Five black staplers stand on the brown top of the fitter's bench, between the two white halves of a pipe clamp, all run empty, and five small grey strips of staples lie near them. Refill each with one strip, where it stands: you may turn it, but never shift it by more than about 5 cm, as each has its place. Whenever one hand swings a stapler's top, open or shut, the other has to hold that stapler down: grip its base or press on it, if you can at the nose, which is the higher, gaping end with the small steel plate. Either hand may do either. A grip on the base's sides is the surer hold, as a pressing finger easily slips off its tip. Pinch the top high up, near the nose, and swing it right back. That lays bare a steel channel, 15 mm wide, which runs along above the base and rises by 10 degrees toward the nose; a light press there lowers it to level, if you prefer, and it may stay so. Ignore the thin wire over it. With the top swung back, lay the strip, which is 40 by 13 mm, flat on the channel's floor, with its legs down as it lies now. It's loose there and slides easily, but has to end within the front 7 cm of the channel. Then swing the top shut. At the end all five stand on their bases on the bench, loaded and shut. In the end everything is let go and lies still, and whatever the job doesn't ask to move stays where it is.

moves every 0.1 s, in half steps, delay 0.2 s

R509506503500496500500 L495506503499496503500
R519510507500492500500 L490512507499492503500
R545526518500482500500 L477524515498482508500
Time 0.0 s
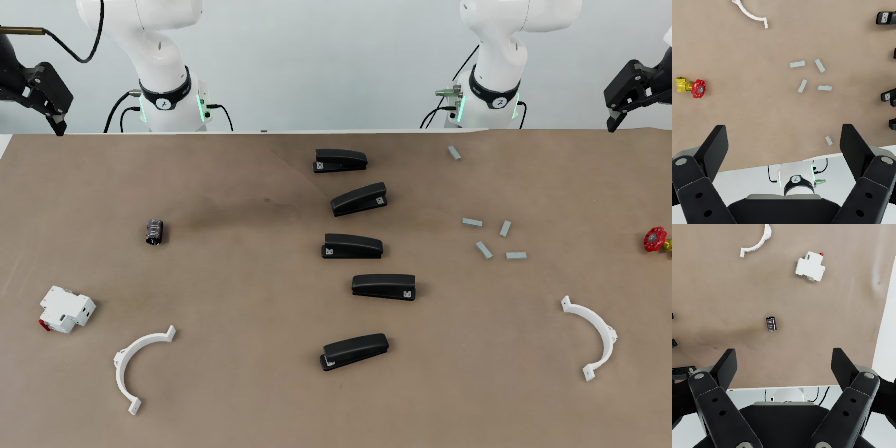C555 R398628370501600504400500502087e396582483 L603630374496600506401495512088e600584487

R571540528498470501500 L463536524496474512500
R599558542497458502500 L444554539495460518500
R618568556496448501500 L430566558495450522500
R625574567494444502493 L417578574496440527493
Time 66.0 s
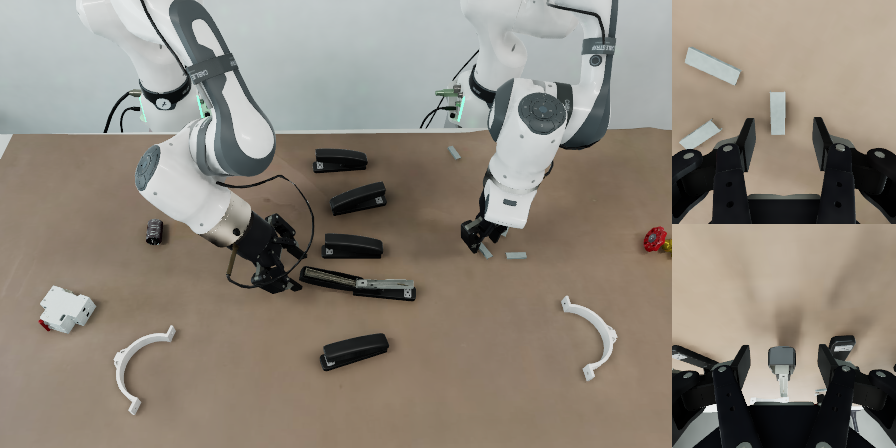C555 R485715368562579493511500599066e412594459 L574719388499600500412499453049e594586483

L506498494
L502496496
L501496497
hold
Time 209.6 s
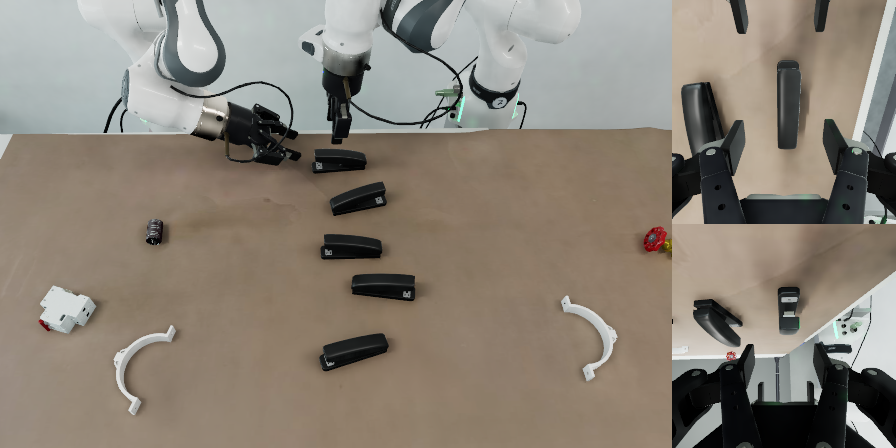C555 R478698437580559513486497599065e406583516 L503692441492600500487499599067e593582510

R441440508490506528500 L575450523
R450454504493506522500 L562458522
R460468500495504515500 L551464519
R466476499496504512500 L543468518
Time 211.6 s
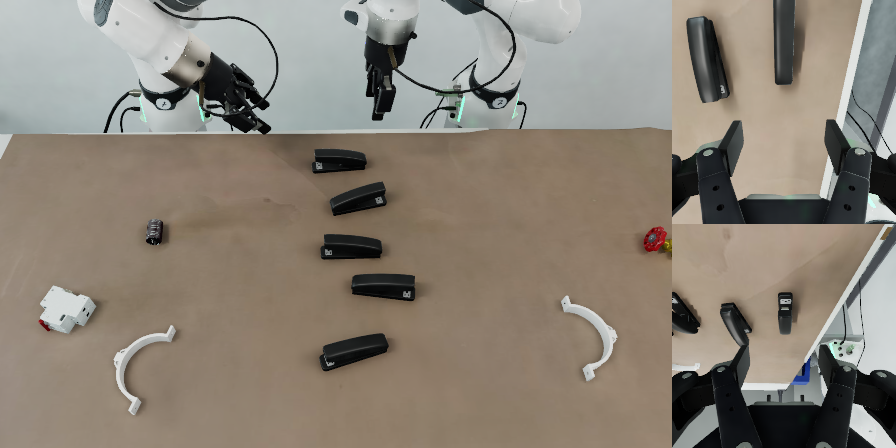C555 R466684438564576507489500599067e404593544 L519682444493600499487500599067e606584526

L493502497
L493502497
L493502497
L493500497
L493498497
L492496495
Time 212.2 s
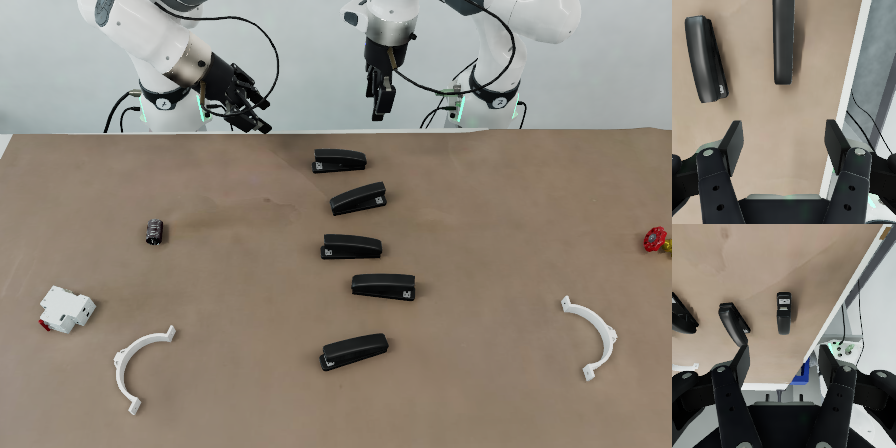C555 R467684438564576507489500599067e404593544 L519683445493600500487499599067e606584526

L495496496
L496498498
hold
hold
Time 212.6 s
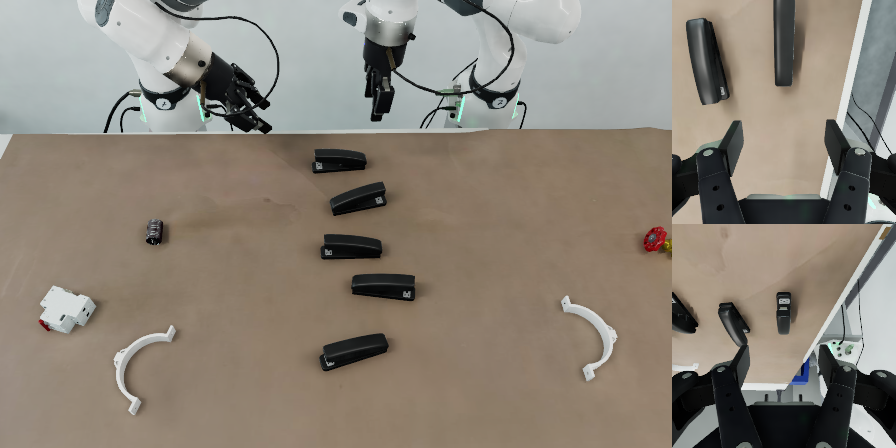C555 R467684438564576507489500599067e404593544 L518682444493600500487499599067e605584525

hold
hold
hold
hold
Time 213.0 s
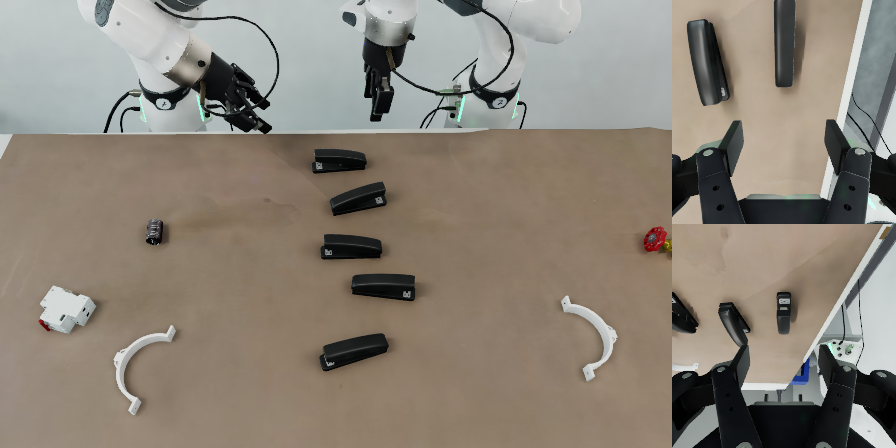C555 R467684438564576507489500599067e404593544 L518682444493600500487499599067e605584525

hold
hold
hold
hold
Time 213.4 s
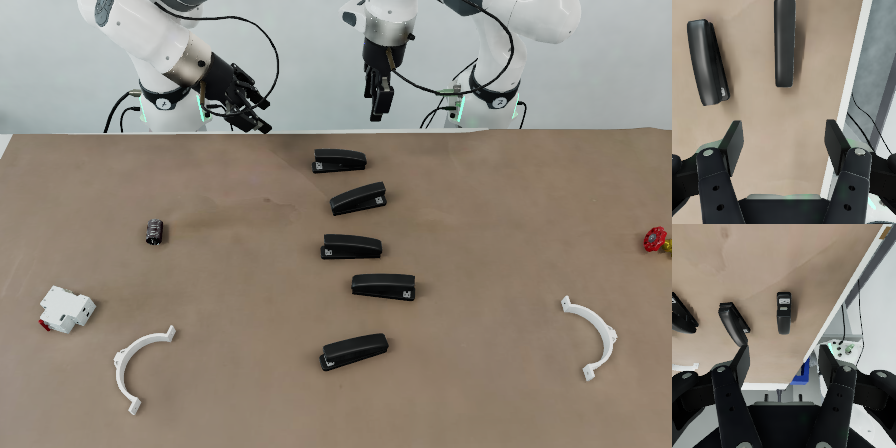C555 R467684438564576507489500599067e404593544 L518682444493600500487499599067e605584525

hold
hold
hold
hold
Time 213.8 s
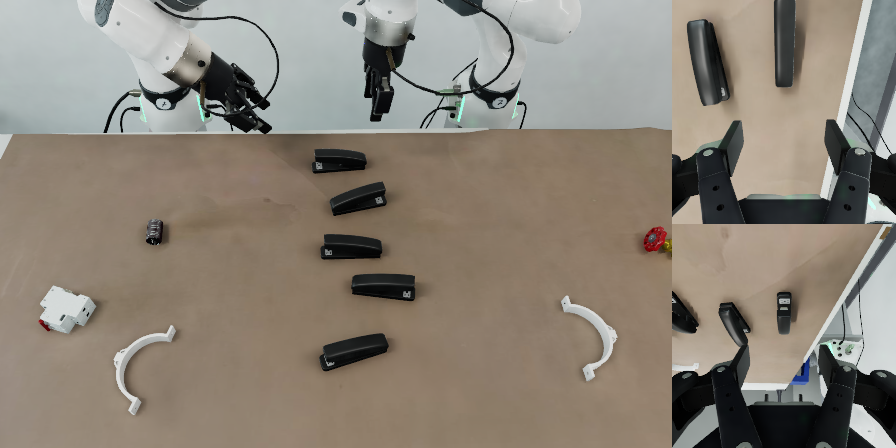C555 R467684438564576507489501599067e404593544 L518682444493600500487499599067e605584525

done
